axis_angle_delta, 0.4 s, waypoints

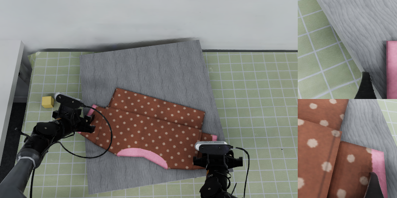R 291 -194 120, 74 -21 -64, -4 -96 27, 43. L 386 248 116, 55 -30 -78, -37 -92 9, 44. Camera 91 23 1005, 38 1 -93, 3 -100 0

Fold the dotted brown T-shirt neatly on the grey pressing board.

right position: 0.0 0.0 0.0; gripper: 4.4
left position: 0.0 0.0 0.2; rotation: -0.09 -0.98 -0.17 0.2; gripper: 4.4
